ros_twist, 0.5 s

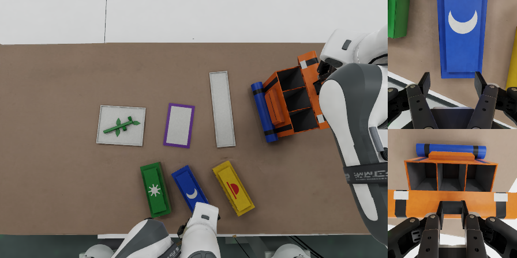R 638 -363 292, 4 -5 -100, 97 26 3, 27. L 235 -18 95, 0 0 -100, 47 -88 0, 64. Camera 450 -11 870, 12 1 -99, -1 -100 -1

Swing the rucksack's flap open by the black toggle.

right_twist: {linear: {x: 0.032, y: -0.128, z: -0.020}, angular: {x: 0.31, y: 0.08, z: 0.01}}
right_gripper: {position: 0.000}
left_twist: {linear: {x: 0.000, y: 0.000, z: 0.000}, angular: {x: 0.00, y: 0.00, z: 0.00}}
left_gripper: {position: 0.064}
